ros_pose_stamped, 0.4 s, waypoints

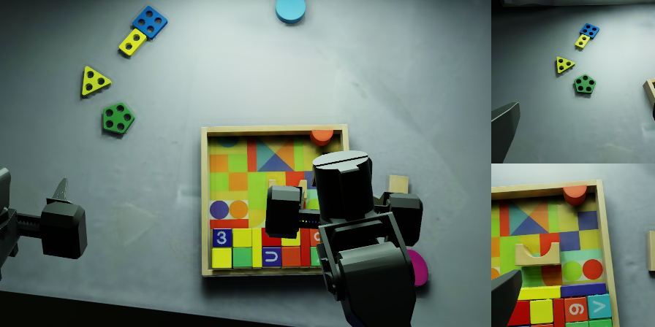R 406 -128 164, 48 3 -87, 9 -100 1, 86. L 348 245 272, 76 -1 -65, 0 -100 1, 86. Camera 241 -31 986, 23 4 -97, 15 -99 0
right_pose: {position: {x: 0.4063, y: -0.1281, z: 0.1638}, orientation: {x: -0.967, y: -0.044, z: -0.251, w: 0.006}}
right_gripper: {position: 0.0860}
left_pose: {position: {x: 0.3481, y: 0.2454, z: 0.2724}, orientation: {x: 0.909, y: 0.002, z: 0.416, w: 0.004}}
left_gripper: {position: 0.0856}

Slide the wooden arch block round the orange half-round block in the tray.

right_pose: {position: {x: 0.4298, y: -0.0710, z: 0.0699}, orientation: {x: -0.988, y: -0.061, z: -0.142, w: 0.009}}
left_pose: {position: {x: 0.3480, y: 0.2455, z: 0.2726}, orientation: {x: 0.909, y: 0.002, z: 0.416, w: 0.004}}
